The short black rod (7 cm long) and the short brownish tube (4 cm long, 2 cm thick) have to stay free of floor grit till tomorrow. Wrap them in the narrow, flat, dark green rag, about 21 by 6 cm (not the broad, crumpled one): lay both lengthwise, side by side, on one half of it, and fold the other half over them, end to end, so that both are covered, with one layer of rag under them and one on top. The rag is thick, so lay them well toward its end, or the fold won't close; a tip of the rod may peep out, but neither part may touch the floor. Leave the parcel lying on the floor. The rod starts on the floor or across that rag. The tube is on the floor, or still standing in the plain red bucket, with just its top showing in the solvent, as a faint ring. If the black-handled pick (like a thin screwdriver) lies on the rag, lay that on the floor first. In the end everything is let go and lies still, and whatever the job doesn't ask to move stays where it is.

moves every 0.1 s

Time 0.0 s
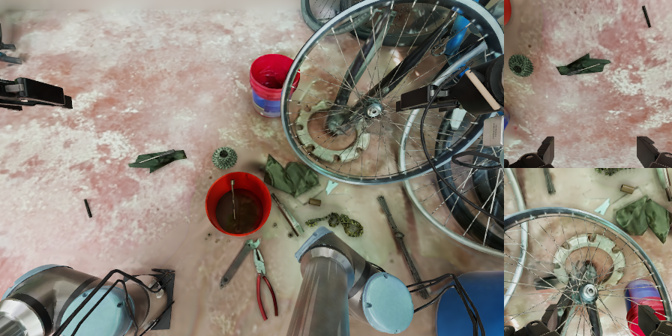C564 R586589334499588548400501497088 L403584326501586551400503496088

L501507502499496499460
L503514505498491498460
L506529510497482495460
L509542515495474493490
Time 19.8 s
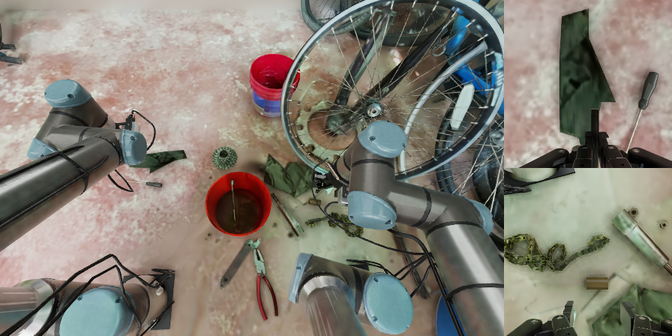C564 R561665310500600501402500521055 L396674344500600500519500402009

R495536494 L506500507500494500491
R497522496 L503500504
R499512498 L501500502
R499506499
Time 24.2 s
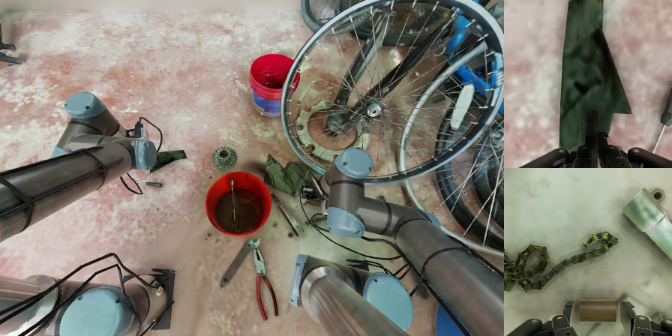C564 R559688309500600500402500520055 L397686345500600500523500403009

hold
hold
R500500500500500500460 L500500500500500499519
R500500500500500500460 L500500500500500499519
R500500500500500500460 L500500500500500499519
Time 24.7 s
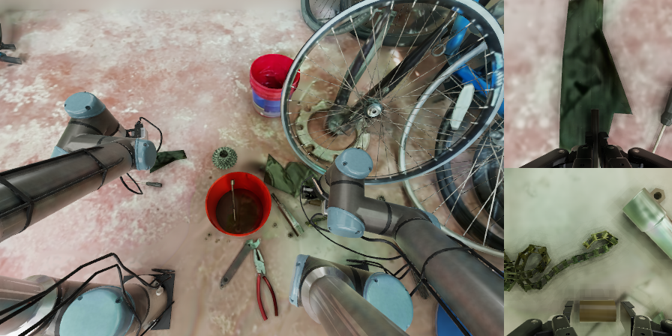C564 R559688309500600500402500520055 L397686345500600500523500403009

L500500500500500500519
R500500500500500500460 L500500500500500500513
R500500500500500500461
R500500500500500500461
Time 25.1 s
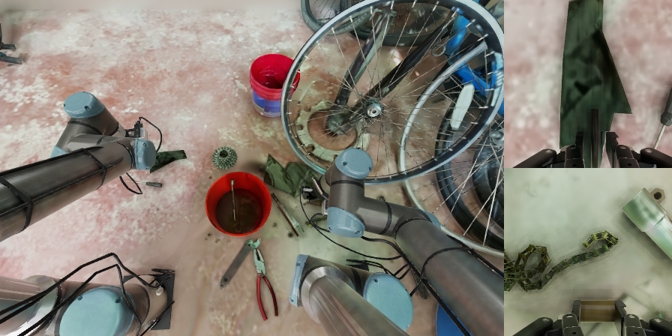C564 R559688309500600500402500520039 L397686345500600500523500403028

R500500500500500500461
hold
hold
hold
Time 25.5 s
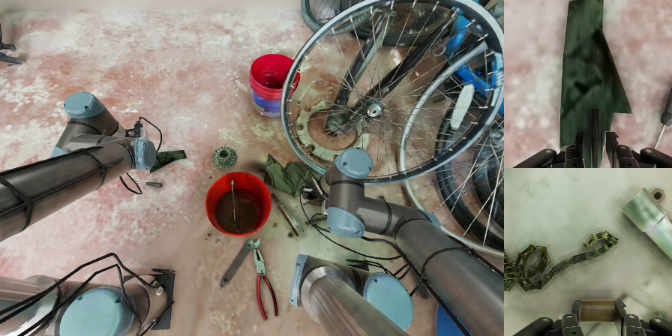C564 R559688309500600500402500520039 L397686345500600500523500403028

hold
R500492500
R500483500
R498463501 L500492500
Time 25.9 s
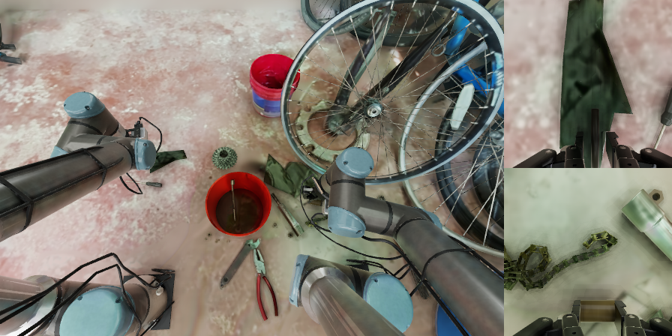C564 R559686309500600500402500520039 L397686345500600500523500403028

R497446502 L500483500
R479435511500499500490 L497464498500502500500
R461430520500497500490 L495447497500504500500
R441435531500495500490 L478441486500519500500
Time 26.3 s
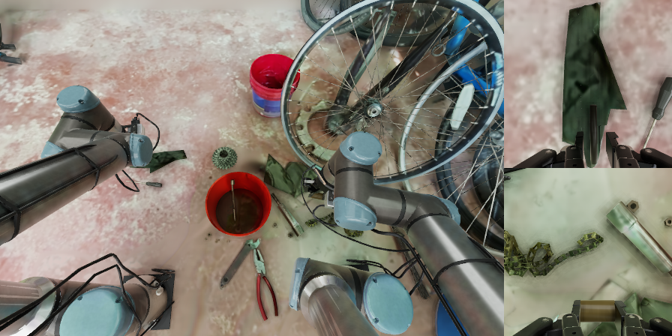C564 R555672312500600500402500520039 L397679345500600500521499402028

R425442538500494500490 L461440475500533500500
R415450544500493501490 L446447465500546500500
R409455546500492501490 L436454457500555500500
R405460547500492501490 L430460453500560500500
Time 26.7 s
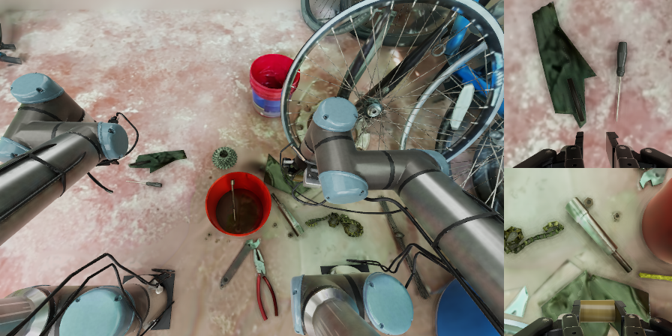C564 R536659322500600500401500514039 L385666338500600499487499401028

R402463546500492500490 L428464451500563499500
R399468544500492500490 L427467451500564499500
R396473541500492500490 L426468451500564499500
R394480536500492500490 L432470454501559499500
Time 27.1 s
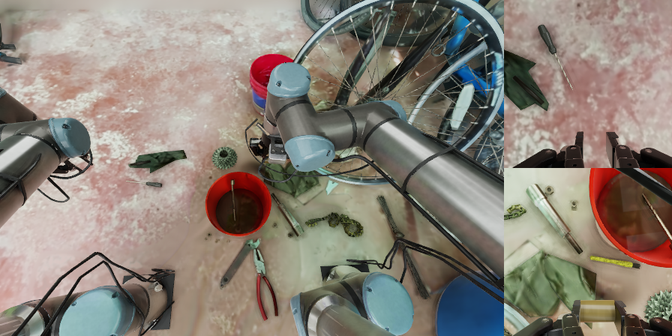C564 R513650334500600500400500507039 L368658327500600499439499420028

R391486533500492500490 L437473457501555500500
R389494527500492500490 L449478465501544500500
R388501523500491500490 L461482473500534500500
R387508518500491500490 L474488482500522500500
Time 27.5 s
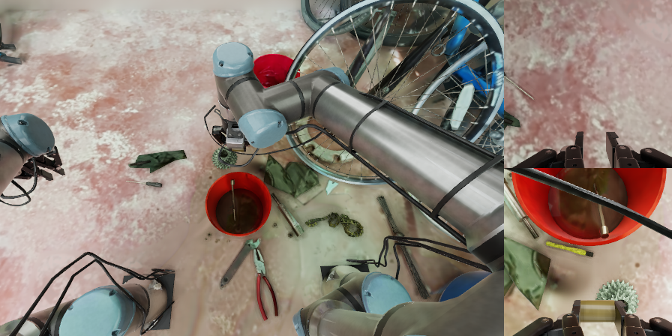C564 R490648341500600500400500501039 L356653319500600500415500448028

R387513514500492500490 L484492489500513500500
R387518511500492500490 L491496494500507500500
R387521509500492500490 L496498497500503500500
R388524508500492500490 L498499498
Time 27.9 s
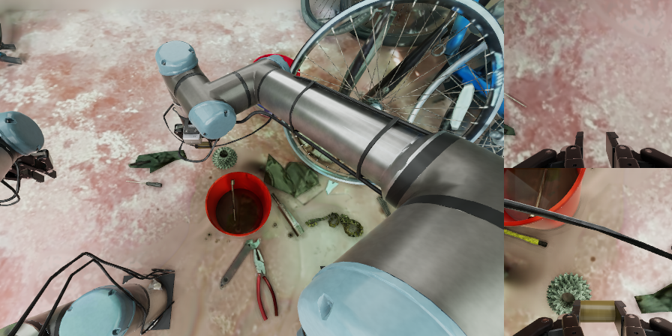C564 R463651345499600500400499494039 L352651316500600499410500457028

R389527507500492500490
R389530507500492500490
R390532507500492500490
R391535507500492500490
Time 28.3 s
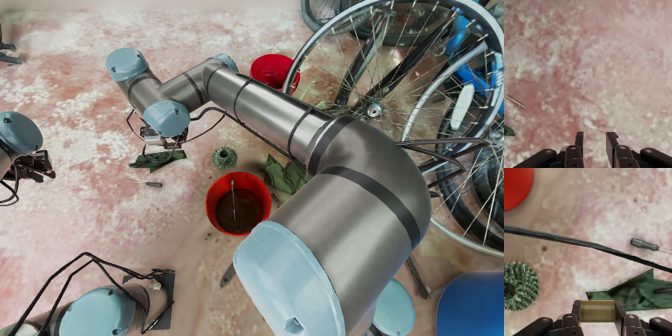C564 R432658347499600500401499487039 L352651316500600499409500458028

R393538508500492499490
R402537507500493499490
R410536506500493499490
R429529504500495500490
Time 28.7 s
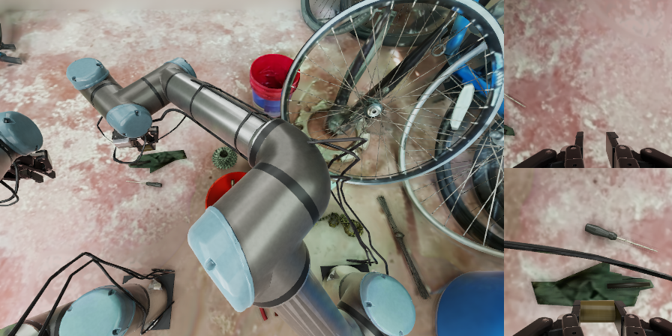C564 R408666350500600500402500481039 L352651316500600500410500457028

R445524503499496500490
R464516502
R479510501
R489506500
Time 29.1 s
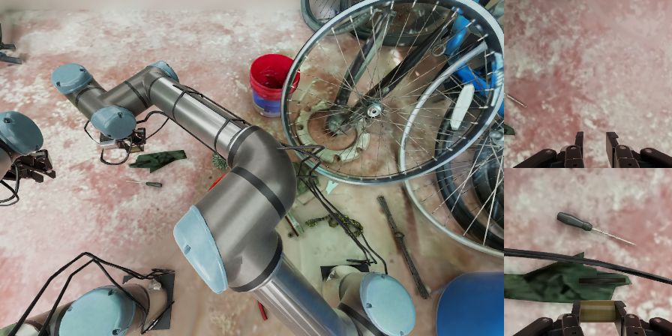C564 R398670350499600500402499478039 L352651316500600500410500457028

R495504499
R497502499
R499502499
hold
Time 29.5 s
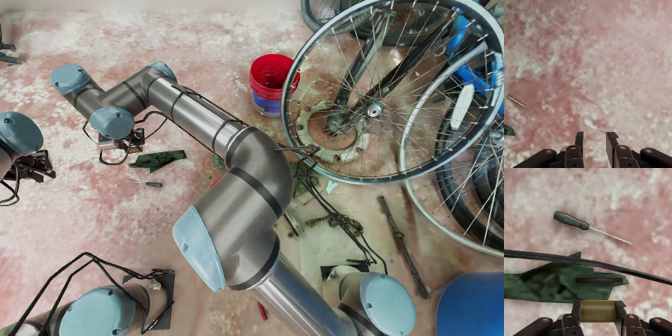C564 R397671350499600500402499478039 L352651316500600500410500457028

hold
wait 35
R499507499
R498515498
R498524497
